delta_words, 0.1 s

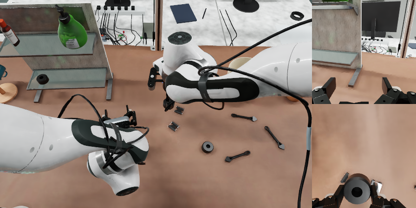R 63 737 466, -3 100 -1, 11 1 99, 51. L -162 712 419, -22 21 95, 97 -2 23, 85. Camera 887, 0 85 53, 100 -1 0

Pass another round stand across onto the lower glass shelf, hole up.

R left 25 up 13 near 8 cw 1 tipright 2 close 40 L right 42 up 13 near 18 cw 7 tipleft 1 close 1
